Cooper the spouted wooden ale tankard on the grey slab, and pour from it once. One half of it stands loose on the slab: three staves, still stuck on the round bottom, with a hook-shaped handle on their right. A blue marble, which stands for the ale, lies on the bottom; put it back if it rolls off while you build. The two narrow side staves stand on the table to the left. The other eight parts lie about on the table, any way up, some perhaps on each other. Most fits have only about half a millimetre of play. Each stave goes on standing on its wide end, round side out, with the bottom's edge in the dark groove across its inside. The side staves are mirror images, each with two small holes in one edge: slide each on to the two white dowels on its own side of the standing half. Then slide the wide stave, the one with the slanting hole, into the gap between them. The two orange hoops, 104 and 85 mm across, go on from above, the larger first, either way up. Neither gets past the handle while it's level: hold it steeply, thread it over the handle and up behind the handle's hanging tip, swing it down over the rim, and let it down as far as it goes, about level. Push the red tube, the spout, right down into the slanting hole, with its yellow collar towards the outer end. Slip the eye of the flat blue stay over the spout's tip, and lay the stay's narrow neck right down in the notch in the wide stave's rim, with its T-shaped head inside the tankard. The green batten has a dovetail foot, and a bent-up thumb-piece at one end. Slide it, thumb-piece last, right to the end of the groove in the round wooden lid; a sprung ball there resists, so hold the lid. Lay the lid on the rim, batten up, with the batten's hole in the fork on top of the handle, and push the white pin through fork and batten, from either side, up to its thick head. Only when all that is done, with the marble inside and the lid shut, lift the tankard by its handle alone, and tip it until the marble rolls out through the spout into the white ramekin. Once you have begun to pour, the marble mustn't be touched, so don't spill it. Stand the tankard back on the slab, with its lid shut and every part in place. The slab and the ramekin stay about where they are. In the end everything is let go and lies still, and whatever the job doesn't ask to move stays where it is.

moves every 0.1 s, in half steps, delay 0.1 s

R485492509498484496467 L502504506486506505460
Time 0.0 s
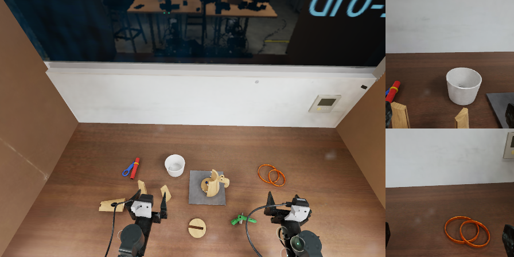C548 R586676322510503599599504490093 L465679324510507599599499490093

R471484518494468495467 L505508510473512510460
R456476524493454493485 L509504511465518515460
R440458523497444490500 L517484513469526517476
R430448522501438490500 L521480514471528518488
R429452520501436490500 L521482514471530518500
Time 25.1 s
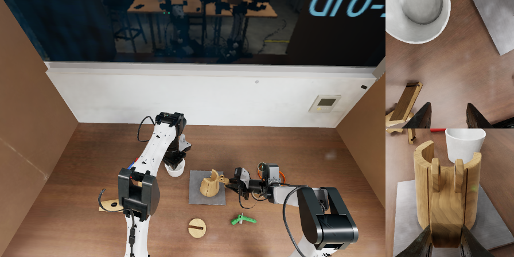C548 R541705345410535528529500596021 L481683353495600492583499445029

L461480491510438505500
L461480489510438505500
L461482489508438505500
L459484489508438505500
L461484489508438505500
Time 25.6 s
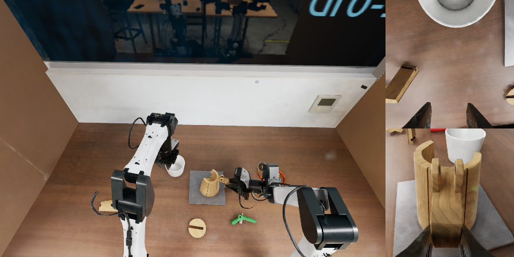C548 R541705345410535528529500596021 L473683352495599491597503477029

L461484487508438505500
L461484487511438507500
L461486485511438507500
L463488485509438507500
L463490485509438507500
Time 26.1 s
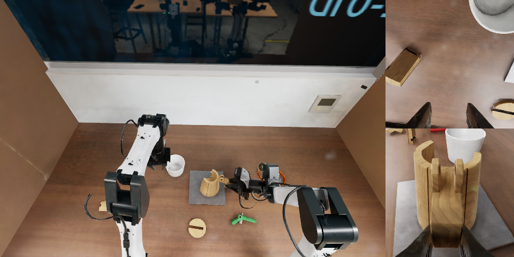C548 R541705345410535528529500596021 L466684350494599490599507512029

L463490485509440507500
L462492483509440507500
L462492483509440507500
L462492483509440507500
L462494483509440507500
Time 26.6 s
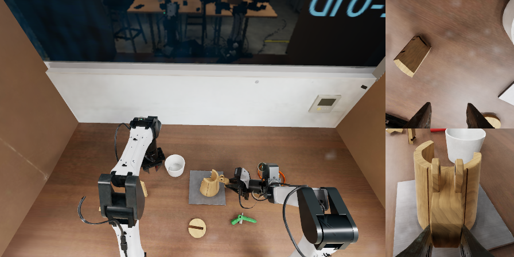C548 R541705345410535528529500596021 L460686348495599489589510545029

L462496481509438509500
L464498479507438509500
L466498479507442509500
L468498483507448507500
L473496484507454507500
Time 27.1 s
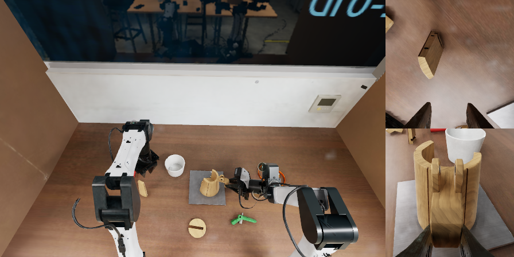C548 R541705345410535528529500596021 L455688346495599488570512570029

L481492488507466507500
L483490487509470507500
L483490487509472507500
L479492486507468507500
L477494486506468505500
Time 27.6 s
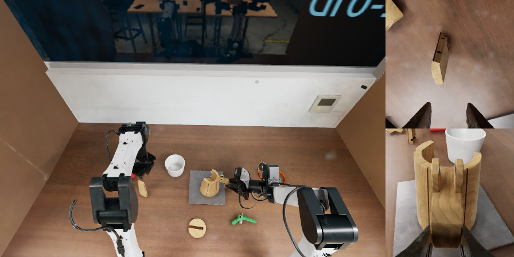C548 R541705345410535528529500596021 L452690344495599487553513583029

L481492488506474505500
L487488487506482505500
L493486491506488505500
L493486493506492505500
L493486493506492503500
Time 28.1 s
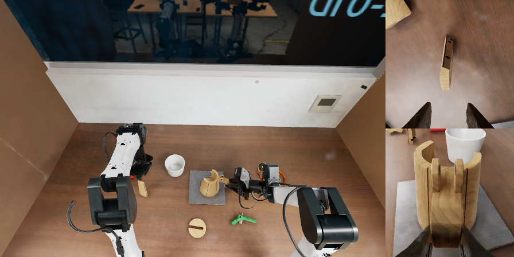C548 R541705345410535528529500596021 L450691343495599487545514588029

L493486493506494503500
L494488495504494504500
L494494497
L496500496
hold
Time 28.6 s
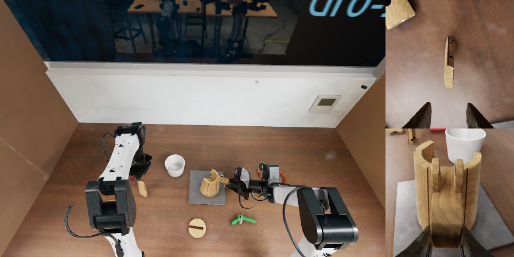C548 R541705345410535528529500596021 L449689343494599489542513590029

hold
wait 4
L500518500502502500500
L500536498502504500500
L499532494
L499526492496504498500
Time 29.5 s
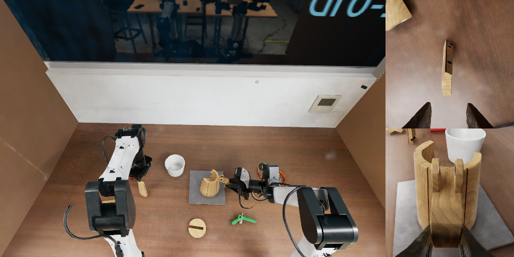C548 R541705345410535528529500596021 L449692343493599491541511591029

L500522498
L500524496
L502526496498506500500
L502524496498506500500
L500520496498506500500
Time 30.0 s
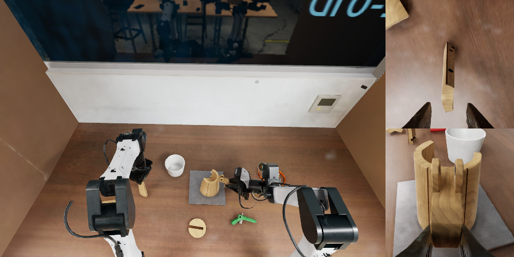C548 R541705345410535528529500596021 L449697342493599491541511591029

L500516496498506498500
L500516496498506498500
L500518496
L502518496
L502512498
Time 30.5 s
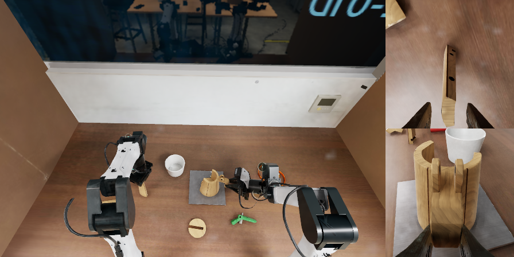C548 R541705345410535528529500596021 L448701342493599491541511591029

L502506498
L502504500
L502504500
L502504500
L502504500
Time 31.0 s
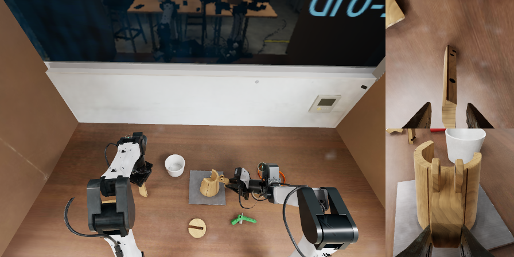C548 R541705345410535528529500596021 L448701341493599490542511590029

L502504500
L502504500
L502504500
L502504500
L502504500
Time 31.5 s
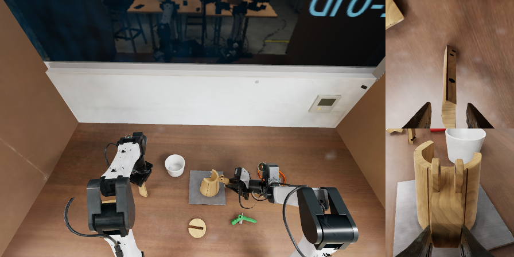C548 R541705345410535528529500596021 L448701341493599491543511589029

L502504500
hold
L502504500498500500471
L502504500498500500471
L502504500498500500490
L502504500498498500490
L500478500498498500490
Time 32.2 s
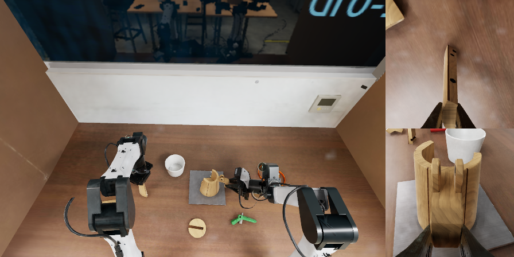C548 R541705345410535528529500596021 L448701341493599490543512589010

L500454500
L501454506500542496490
L499466516503586492490
L499480510501622488490
L501482506499638486490
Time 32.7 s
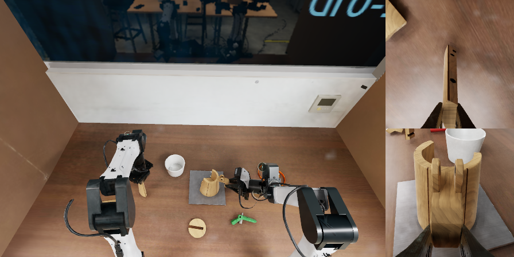C548 R541705345410535528529500596021 L448698341493599488562513578010

L501482506497648486490
L501482506497652484490
L501482506497654484490
L501482506497656484490
L529482516503628490490
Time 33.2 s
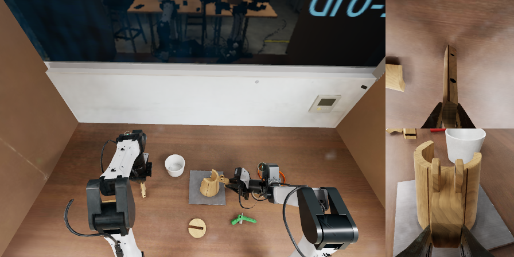C548 R541705345410535528529500596021 L448698342494599489600506500010

L556480525507600493490
L552480524508564495490
L563480529510552497490
L569480536514546497490
L559484533512536497490
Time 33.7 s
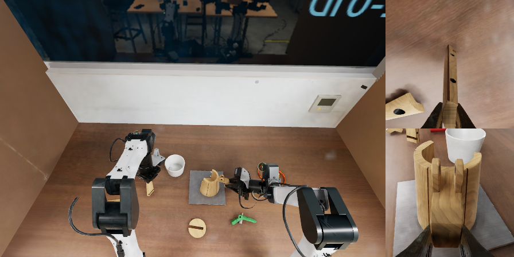C548 R541705345410535528529500596021 L457697344494599492586501449010

L563486533512538497490
L569486536512540497490
L561486531510534497490
L567484533510536497490
L571484536512540497490
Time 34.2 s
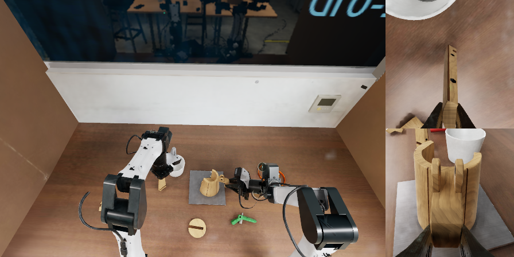C548 R541705345410535528529500596021 L469697349493600497571503430010

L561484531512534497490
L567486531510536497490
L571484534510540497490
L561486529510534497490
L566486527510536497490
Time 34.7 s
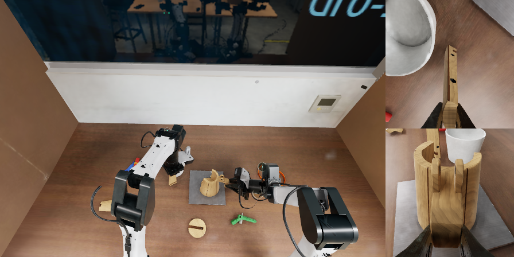C548 R541705345410535528529500596021 L482697354495600502554505416006

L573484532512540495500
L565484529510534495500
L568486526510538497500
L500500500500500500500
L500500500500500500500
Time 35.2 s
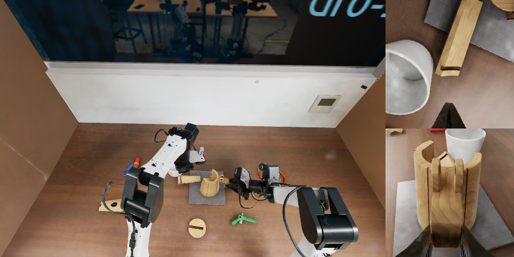C548 R541705345410535528529500596021 L493697358496600506536507407000

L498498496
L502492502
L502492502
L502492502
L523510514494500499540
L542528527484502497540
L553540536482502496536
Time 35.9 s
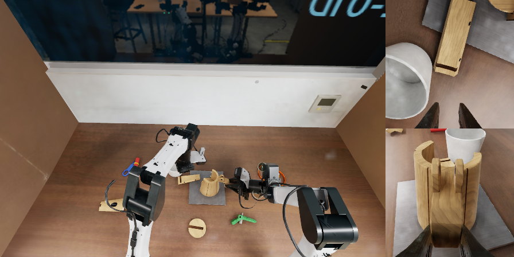C548 R541705345410535528529500596021 L493699359495600503535505406027

L550532524485504493514
L549520512489504493506
L545512510491502493500
L543516508493502493500
L539520505491502493500
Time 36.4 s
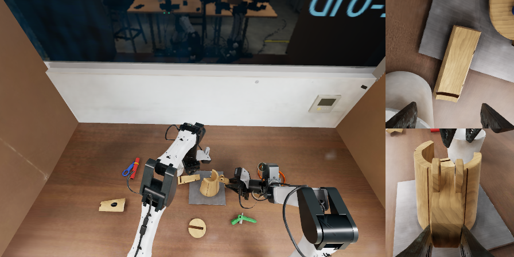C548 R541705345410535528529500596021 L500707364495600492533494406052

L534514501491500493500
L532508501495500492500
L530506501496500494500
L530506499496500494500
L530508501496500494500
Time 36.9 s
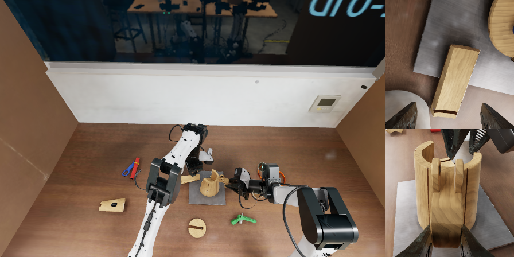C548 R541705345410535528529500596021 L503711364496599487532489406052

L528508500496500494500
L524502500
L520498498
L518494497
L518492498
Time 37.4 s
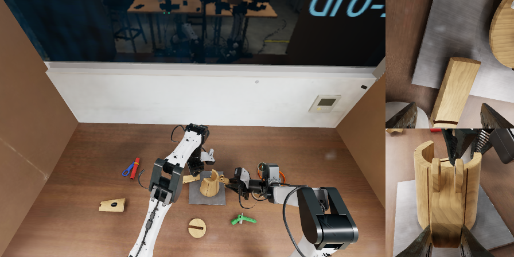C548 R541705345410535528529500596021 L505713365496599485532487406052

L518492497
L518494498
L514496497
L508498497
hold
hold
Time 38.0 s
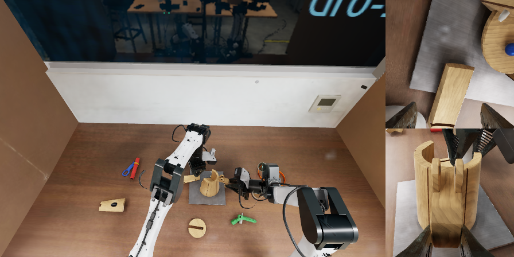C548 R541705345410535528529500596021 L507712365498599485532487406052

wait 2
L498512494499502506500
L497522488497504512500
L497522488497504512500
L493530487499504512500
L487530489499502512500
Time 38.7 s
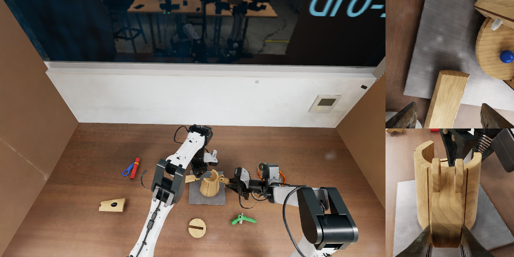C548 R541705345410535528529500596021 L508714363497599484531486406052

L485522491499502510500
L488514499503502508500
L488518499502502506500
L488516497502502506500
L488514497502502506500
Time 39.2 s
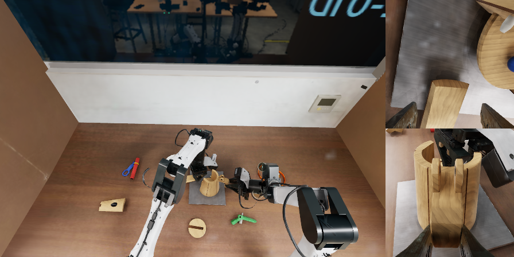C548 R541705345410535528529500596021 L508719361494598482531484406052

L490512499502502506500
L490508499504502506500
L490504499504502506500
L490500497502502506500
L490500499
